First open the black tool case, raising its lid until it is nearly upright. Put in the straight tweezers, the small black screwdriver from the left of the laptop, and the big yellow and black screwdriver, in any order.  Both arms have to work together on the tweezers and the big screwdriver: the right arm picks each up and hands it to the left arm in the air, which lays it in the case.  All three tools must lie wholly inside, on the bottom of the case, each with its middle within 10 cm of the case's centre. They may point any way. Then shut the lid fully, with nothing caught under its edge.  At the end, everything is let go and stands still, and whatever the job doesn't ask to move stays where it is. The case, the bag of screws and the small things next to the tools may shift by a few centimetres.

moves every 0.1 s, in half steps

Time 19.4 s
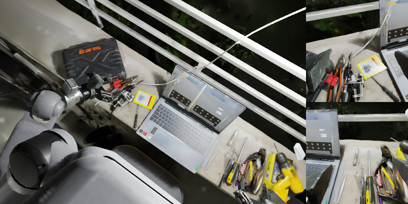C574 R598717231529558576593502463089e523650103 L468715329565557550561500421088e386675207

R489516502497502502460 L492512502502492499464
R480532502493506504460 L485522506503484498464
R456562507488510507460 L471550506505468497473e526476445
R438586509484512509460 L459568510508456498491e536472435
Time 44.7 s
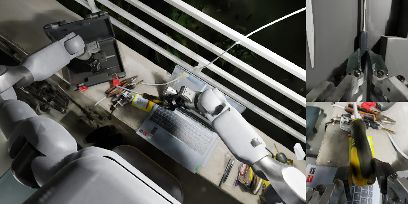C574 R509749318437574524536501593033e599666224 L433782372520598505529499404010e382662300

R459500557503480498490 L500506504501500502515
R483502526502490499490e474506534 L502502503500500500512
R493498511e488508512
R496496505
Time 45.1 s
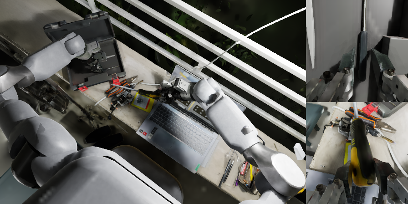C574 R504749325436574519528499596033e593666233 L433782372519598505529500404023e382663300

R497496502
R497498502
R497496502
R497498502
R497498502
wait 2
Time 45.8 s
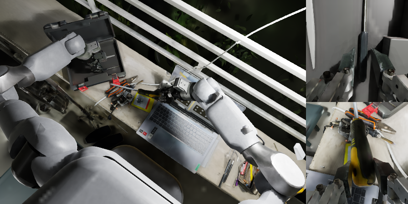C574 R504749325435574519528499596033e593667233 L433782372519598506529500404023e382662300

hold
L500482500
L500466500
L507428496502502499525
L514404487501504497525
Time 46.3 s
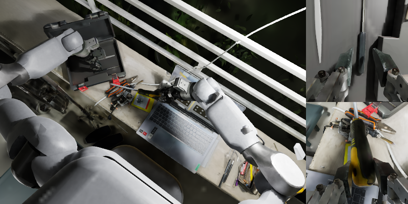C574 R504749325435574519528499596033e592667233 L434772372520598506529500404036e379656300

L543402475503512494519
L568416458503518489506
L582430443501522486500
L580432444504522486500
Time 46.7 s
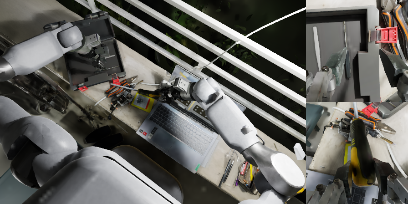C574 R504749325435574519528499596033e592667233 L445757366528596505520499402048e374645299

L582436438503522489500
L584442430501524490500
L585448427500528493500
L584452425501528495500
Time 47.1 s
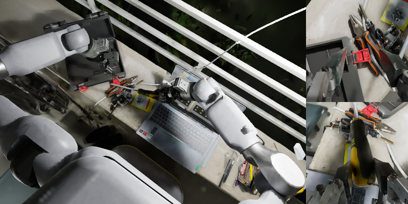C574 R504749325435574519528499596033e592667233 L463744353535594501501500400048e373638299

L588454421500530496500
L588458416500532496500
L588462416500530496500
L583464416499530498500
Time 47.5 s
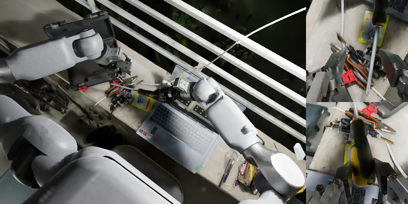C574 R504749325435574519528499596033e592667233 L478737337536593493481500402048e375644300

L565472437499522498500
L546480459499514498500
L518492480500508500500
L508496490
